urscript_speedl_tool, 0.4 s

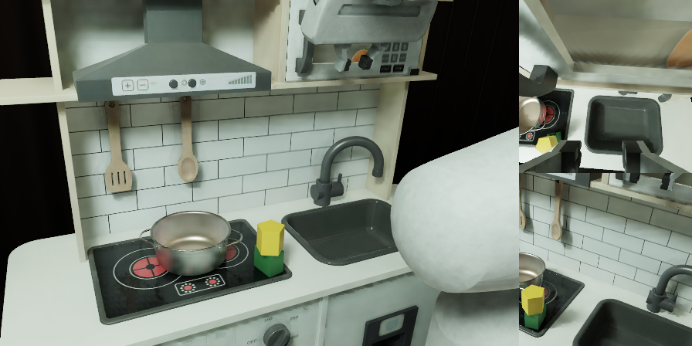R 144 94 661, -14 95 27, 88 0 47, 31. Camera 397, 1 39 92, 100 -4 0

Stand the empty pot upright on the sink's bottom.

speedl(in_tool([-0.024, -0.096, 0.053, 0.03, -0.15, -0.06]), a=5)
rq_move(155)
